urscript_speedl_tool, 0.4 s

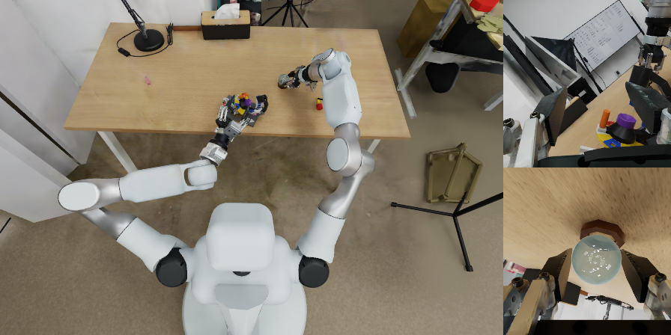R 154 847 892, -48 70 52, -52 24 -82, 50. L -30 723 655, 42 -22 88, 79 57 -23, 59. Camera 877, 1 88 48, 100 -1 0

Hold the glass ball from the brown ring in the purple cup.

speedl(in_tool([0.001, 0.000, 0.000, 0.00, 0.00, 0.00]), a=5) # right
rq_move(161) # right
speedl(in_tool([0.031, -0.013, 0.041, 0.24, 0.36, 0.59]), a=5) # left
rq_move(99) # left
